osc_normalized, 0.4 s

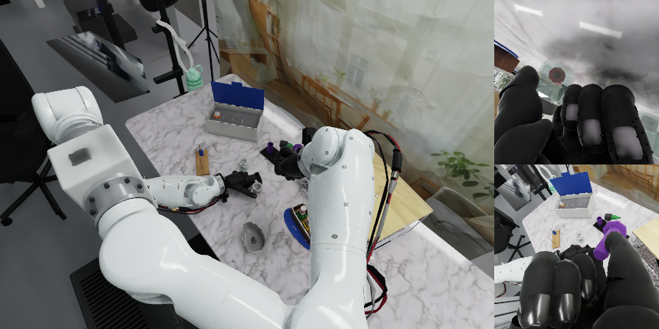R 435 -140 384, 76 39 -52, 65 -38 65, 14, tips 7 -129 191, 20 -145 183, 11 -119 114, 15 -111 103, 21 -115 96. L 422 1 21, 36 -76 -54, 89 45 -2, 40, tips -35 129 204, -27 172 203, -11 118 119, -7 114 105, 2 117 92. Camera 42 -428 964, 37 47 -80, 79 -61 0

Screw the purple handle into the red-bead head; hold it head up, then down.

[0.000, 0.000, 0.000, 0.000, 0.000, 0.000, 1.00, 0.000, 0.000, 0.000, 0.000, 0.000, 0.000, 0.000, 0.000, 0.000, 0.000, 0.000, 0.000, 0.000, 0.000, 0.000, 0.001, 0.005, 0.077, 0.017, -0.003, -0.015, 1.00, 0.000, 0.000, 0.000, 0.000, 0.000, 0.000, 0.000, 0.000, 0.000, 0.000, 0.000, 0.000, 0.000, 0.000, 0.000]
